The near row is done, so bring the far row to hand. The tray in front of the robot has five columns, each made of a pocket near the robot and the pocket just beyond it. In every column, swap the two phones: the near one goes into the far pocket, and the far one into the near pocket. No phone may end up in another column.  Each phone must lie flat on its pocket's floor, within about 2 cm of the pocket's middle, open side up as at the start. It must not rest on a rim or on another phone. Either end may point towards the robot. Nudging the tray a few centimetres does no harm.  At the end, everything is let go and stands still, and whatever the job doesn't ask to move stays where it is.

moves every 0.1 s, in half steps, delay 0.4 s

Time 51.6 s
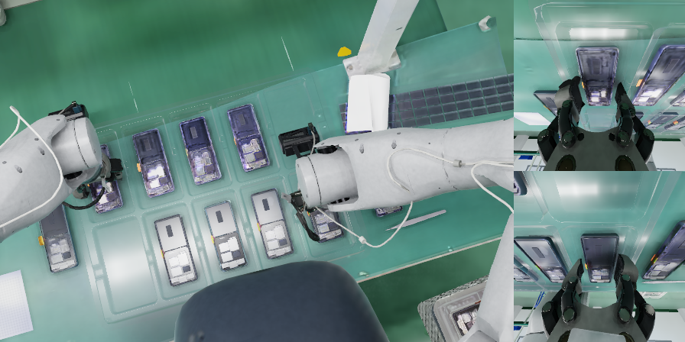C579 R529801295500600500595500530058e586683291 L426801303499600499595501531058e406682251

hold
hold
hold
hold
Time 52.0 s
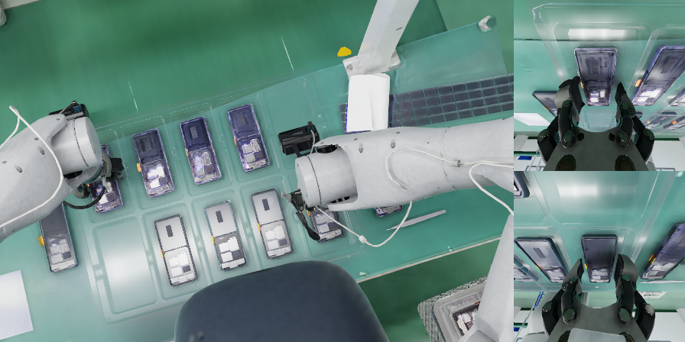C579 R529800296500600500595500530058e585682291 L427801303500600499595500531058e406682251

R500462500 L500462500
R500424500 L500424500
R512436510 L487434488
R529468514 L475466470
R567484521e538462475 L448484432499502502500
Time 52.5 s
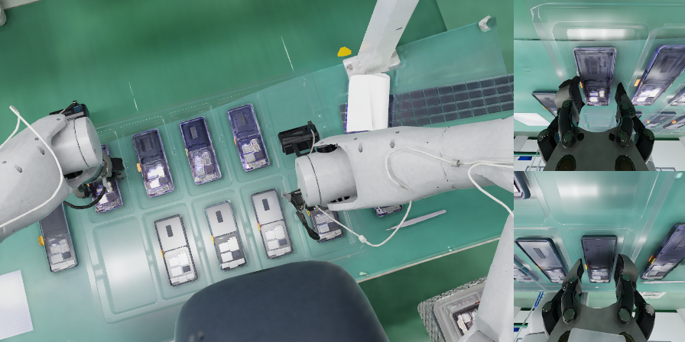C579 R529798295501600500595499530058e586680290 L427798303500600499595500531058e405680249

R594484528e555460465 L430484408e431482412
R608494538 L423498394498502501500e428496399
R606508536 L428512393
R582520525 L448526419
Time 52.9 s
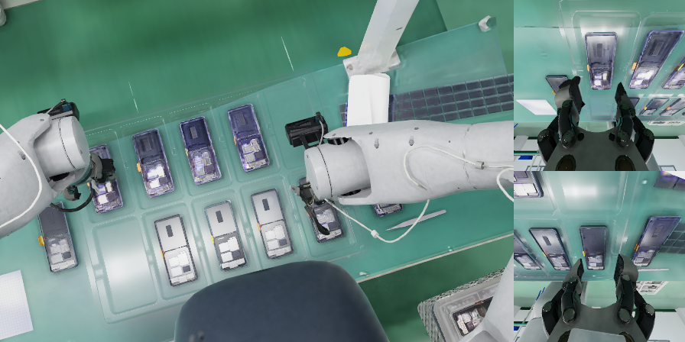C579 R535789298499600500595501531058e592673286 L423788297500600500595500530058e399673241

R556526515e532520488 L465534447500500500500
R526534505e516530502 L482538474
R509542498 L494544484
R499534496 L498536493
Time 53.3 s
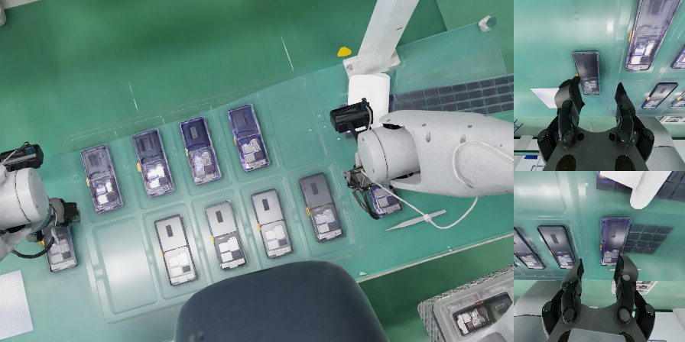C579 R554790305500600501595500531058e601670281 L409790278500600500596500529058e388672227

R499524496 L499524498
R497512497 L498512499
R498504499 L498504499
hold
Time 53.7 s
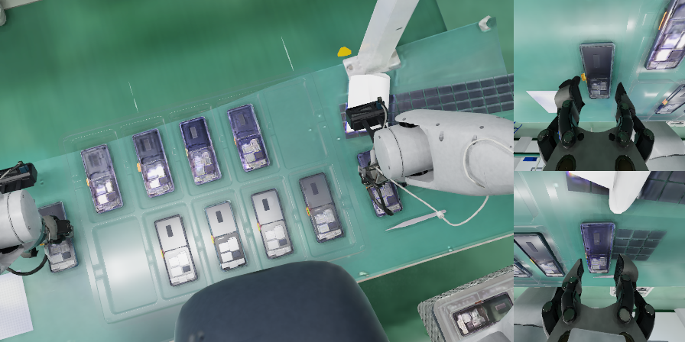C579 R558797305500600501595499530058e604673281 L407797275500600500596500528058e387675224

hold
hold
hold
hold
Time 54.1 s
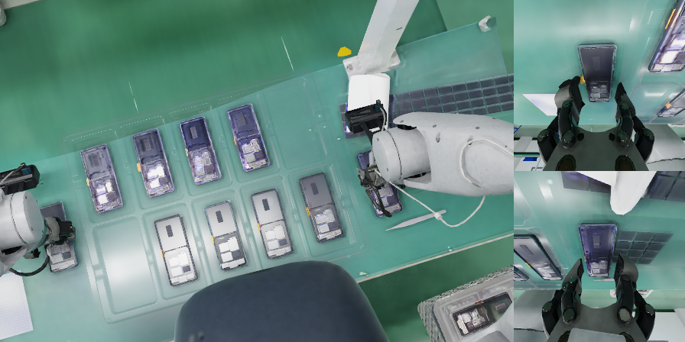C579 R558799305500600501595500530058e603675282 L407798275500600500596500528058e387676226

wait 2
R498508499 L501510498500498500500
R498516501 L500518500500496500500
R499514502500500500478 L498514499498498499478
R500506500500500500478 L498506499500500500478
R500502500500500500486 L500500500500500500486
R500502500500500500486 L500500500500500500487
R500500500500500500486 L500500500500500500487
L501500498500500500487
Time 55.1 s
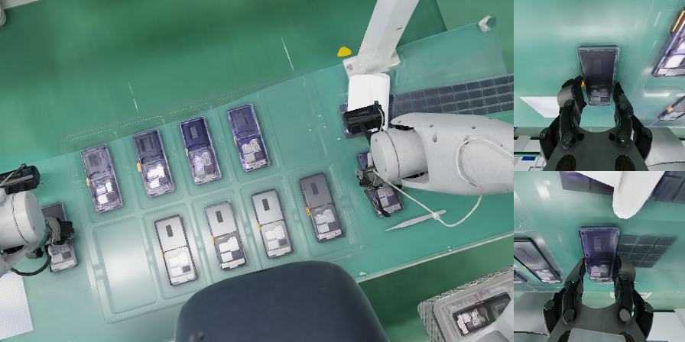C579 R558801305500600500595500530050e602676283 L406801275500600500595500530049e387677226

R500462500 L501462498
R500422500 L500422500
R483432516 L517432498
R467464528 L536464491
R433480548e457510528 L576482471e493506488
R406480563e433520540 L606482463e495512496
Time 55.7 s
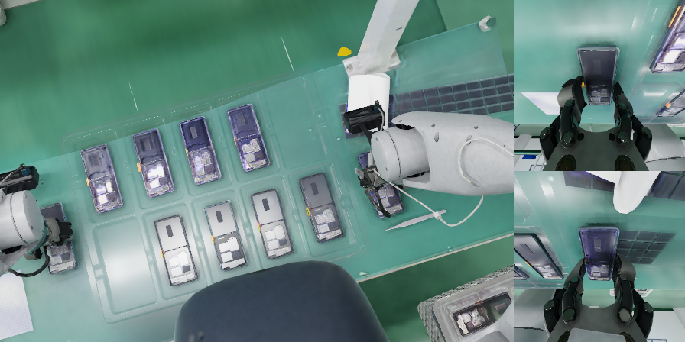C579 R557794305500600499595500531050e602674282 L407794274500600499595500530049e387675224

R391488572 L626496458
R392498570 L624510455
R392510570 L595524464
R390518569 L565532474
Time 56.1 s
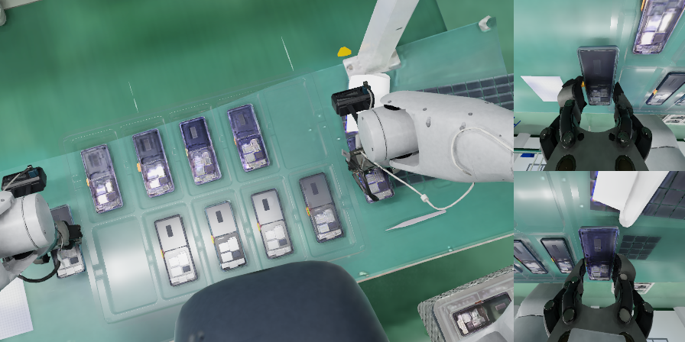C579 R545788314500600500595500530050e595672284 L420788270499600500595501531049e386674222

R418528550e422556520 L528542487
R442532532e447554512 L513546491e518514534
R474542512 L501540498e518502532
R491546504 L495532496
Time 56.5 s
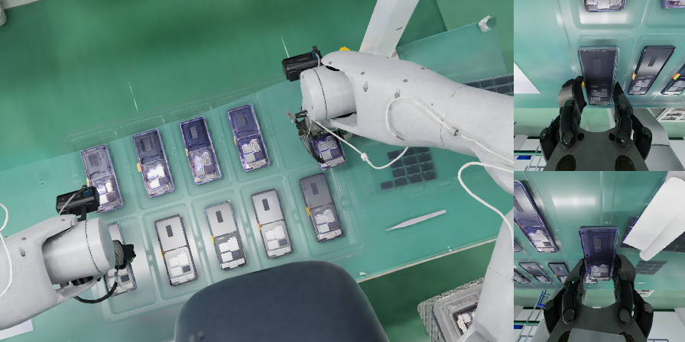C579 R524789328500600500595500530050e578678291 L438792264499600500595501530049e388678228

R501542498 L496518499499500502514
R502532499 L497510495500498500509
R502518501500502500514 L499504498500500500506e512484516
R502508501500502500508 Le516478519
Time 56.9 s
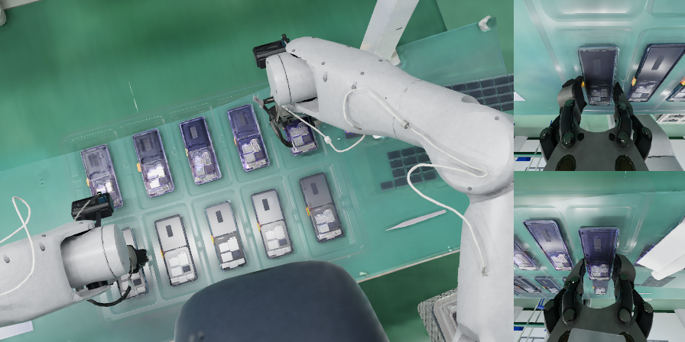C579 R517796333500600500595500530050e568687294 L440799263500600500596500530049e390681233

R502502501500502500505 L493500502
L496500501
hold
hold
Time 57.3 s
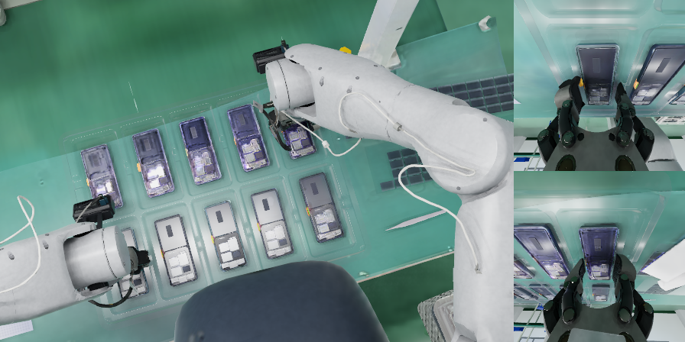C579 R517800332500600500595500530058e567690294 L440801263500600500595500530058e391681235

hold
hold
hold
hold
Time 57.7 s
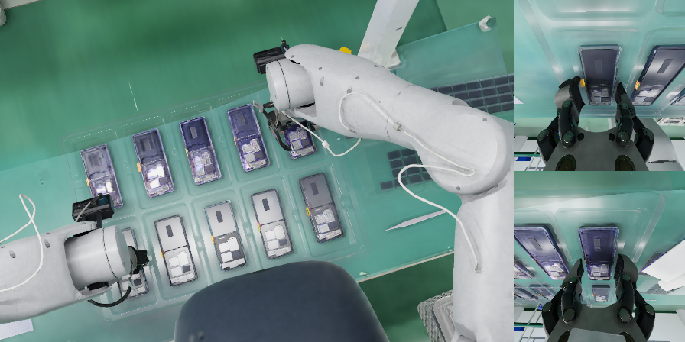C579 R517800332500600500596500530058e567691294 L440801263500600500595500530058e392680235

hold
R500462500 L500462500
R500424500 L500424500
R517424492 L485430510
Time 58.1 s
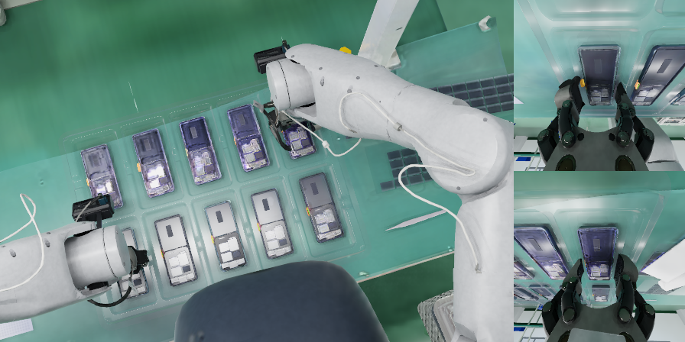C579 R517800332500600500596500529058e568689294 L440801263500600500596500530058e392678235

R537446477 L467454514
R583448446 L431454525e497444460
R616438426 L406442534e496440447
R631446416e656460439 L386446543503496503500
R630458413e654480424 L391458541
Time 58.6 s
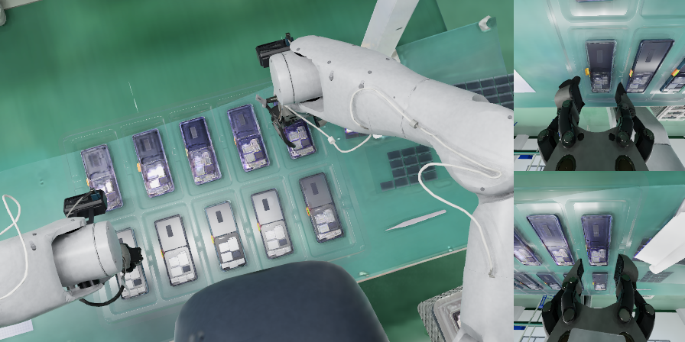C579 R520788330500600500596500529058e577681291 L437789264500600500596500529058e391670229

R596486431 L417484531
R564506455 L442502521
R531510479 L474508505
R509504490 L490506499
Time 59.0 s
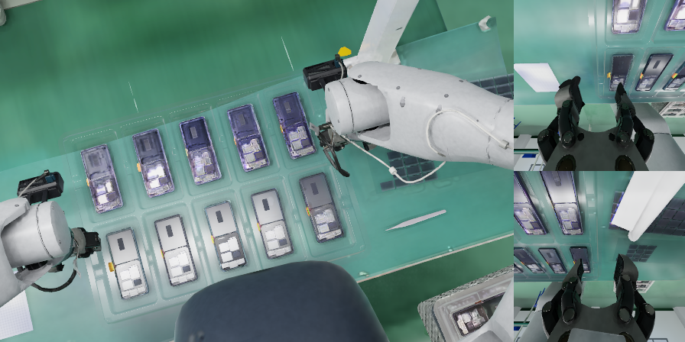C579 R545778314501600501595499530058e598673283 L418779270501600500596499529058e390662221

L499502498
hold
hold
hold
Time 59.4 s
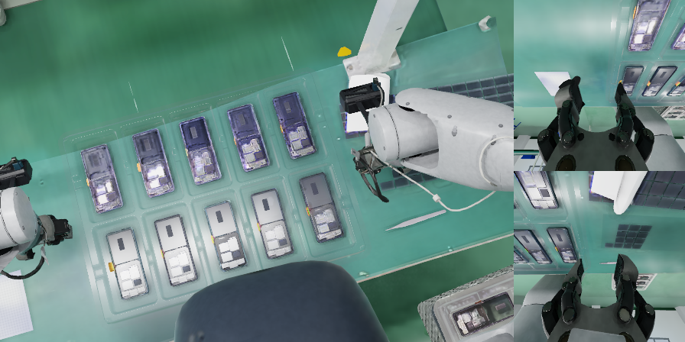C579 R553779308500600500596500529058e610673277 L411779273500600501595500530058e389661219

hold
hold
hold
hold
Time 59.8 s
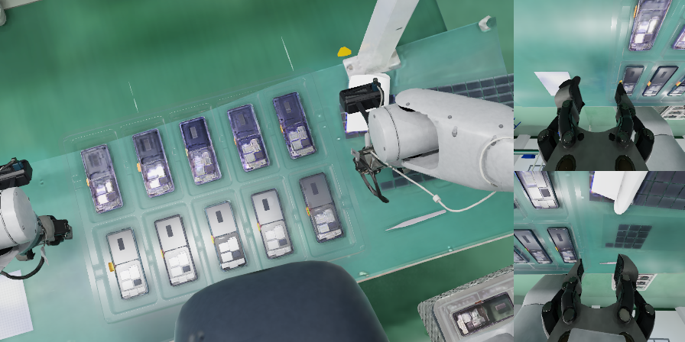C579 R553779308500600500596500529058e610673277 L411779273500600500595500530058e389661219

hold
hold
hold
hold
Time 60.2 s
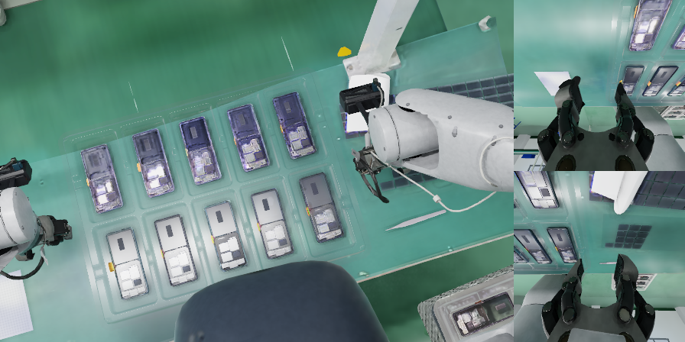C579 R553779308500600500596500529058e610673277 L411779273500600500595500530058e389661219

hold
hold
hold
hold
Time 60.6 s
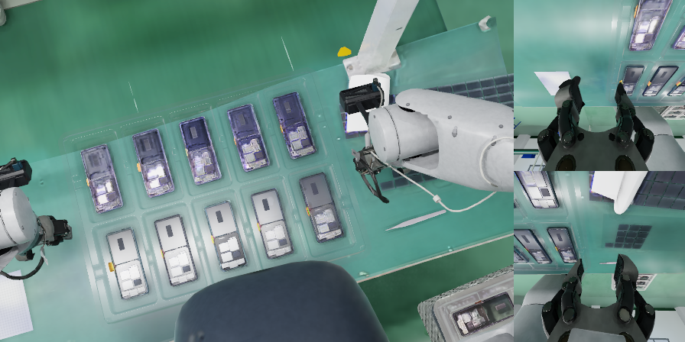C579 R553779308500600500596500529058e610673277 L411779273500600500595500530058e389662219

done
